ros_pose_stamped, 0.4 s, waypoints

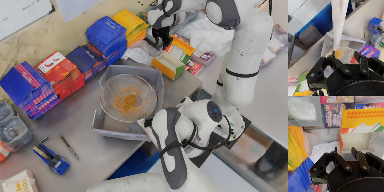R 472 -396 127, 0 9 -100, -100 3 0, 53. L 141 32 215, 53 16 -83, 47 77 44, 67. Camera -115 354 1098, 37 -38 -85, -72 -69 0
right_pose: {position: {x: 0.4718, y: -0.3956, z: 0.1274}, orientation: {x: -0.695, y: 0.718, z: 0.031, w: 0.030}}
right_gripper: {position: 0.0525}
left_pose: {position: {x: 0.1407, y: 0.0315, z: 0.2150}, orientation: {x: 0.300, y: 0.909, z: 0.164, w: 0.238}}
left_gripper: {position: 0.0671}

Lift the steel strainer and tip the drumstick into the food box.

right_pose: {position: {x: 0.4789, y: -0.3938, z: 0.1098}, orientation: {x: -0.712, y: 0.701, z: 0.031, w: 0.028}}
right_gripper: {position: 0.0526}
left_pose: {position: {x: 0.1214, y: 0.0271, z: 0.1960}, orientation: {x: 0.301, y: 0.911, z: 0.156, w: 0.234}}
left_gripper: {position: 0.0672}
